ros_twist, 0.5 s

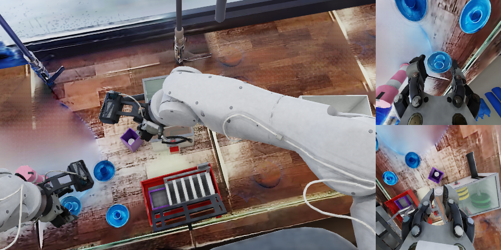R 521 89 119, 18 43 -88, 92 -39 0, 20. L 375 308 52, 6 -20 -98, -94 -34 1, 58. Camera 188 38 898, 37 -8 -92, -21 -98 0

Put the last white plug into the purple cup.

right_twist: {linear: {x: 0.008, y: 0.041, z: -0.023}, angular: {x: 0.03, y: -0.02, z: 0.02}}
right_gripper: {position: 0.000}
left_twist: {linear: {x: 0.000, y: 0.000, z: 0.000}, angular: {x: 0.00, y: 0.00, z: 0.00}}
left_gripper: {position: 0.017}
